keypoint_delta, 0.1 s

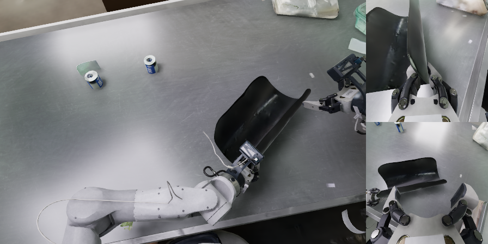R 340 599 385, -47 56 68, 82 -2 57, 126. L 179 780 239, 68 42 60, 66 0 -75, 7. Camera 874, -8 89 45, 100 9 0

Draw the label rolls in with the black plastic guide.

L475493510493497511501497500
